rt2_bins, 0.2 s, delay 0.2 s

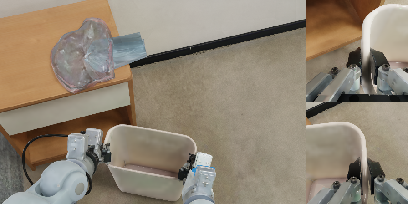R 447 -178 184, 70 -31 -64, -48 -87 -11, 9. L 576 49 187, 55 -39 -74, -48 -87 10, 11. Camera 110 69 1135, 50 -18 -85, -34 -94 0

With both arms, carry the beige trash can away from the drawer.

0 128 124 136 127 128 125 255 127 128 136 128 129 128 255
